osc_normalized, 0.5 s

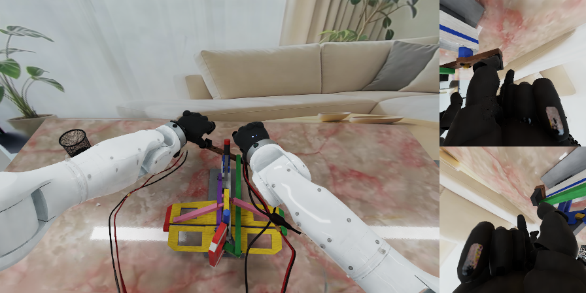R 568 -98 170, 27 22 -94, -96 0 -27, 33, tips -4 -134 191, 7 -169 187, -26 -133 97, -14 -131 88, 7 -125 77. L 647 27 142, 24 -30 -92, 92 -25 32, 30, tips -45 130 192, -35 154 186, -41 124 94, -31 126 85, -12 122 85. Camera 96 -12 689, 68 -1 -73, 0 -100 1

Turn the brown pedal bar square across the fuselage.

[0.017, -0.010, -0.152, 0.000, 0.000, 0.000, 0.28, 0.000, 0.000, 0.000, 0.000, 0.000, 0.000, 0.000, 0.000, 0.000, 0.000, 0.000, 0.000, 0.000, 0.000, 0.000, -0.095, 0.018, 0.083, 0.002, 0.003, 0.001, 0.30, 0.000, 0.000, 0.000, 0.000, 0.000, 0.000, 0.000, 0.000, 0.000, 0.000, 0.000, 0.000, 0.000, 0.000, 0.000]
